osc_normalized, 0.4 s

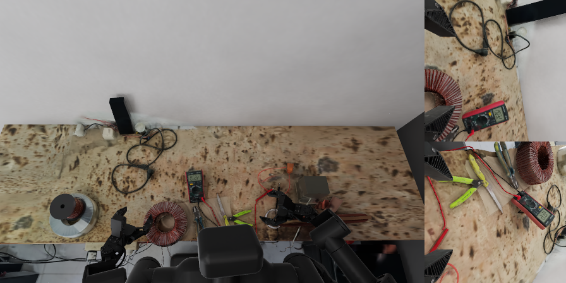R 301 -213 102, 29 65 -70, 92 -39 3, 107. L 266 330 179, 78 -23 -58, -28 -96 0, 108. Camera 52 50 1257, 45 -3 -89, -1 -100 2

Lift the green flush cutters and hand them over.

[-0.177, 0.410, -0.176, -0.242, 0.072, 0.529, -0.60, 0.000, 0.000, 0.000, 0.000, 0.000, 0.000, -1.00]
